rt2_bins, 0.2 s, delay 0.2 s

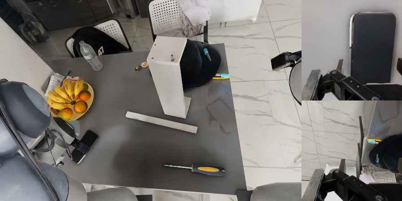R 346 -323 385, 45 0 -90, 1 100 0, 88. L 301 510 24, 1 0 -100, 54 84 0, 88. Camera -12 -15 868, 52 17 -83, -2 -98 -21

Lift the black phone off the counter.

0 128 128 128 128 128 128 0 128 128 124 128 128 128 0
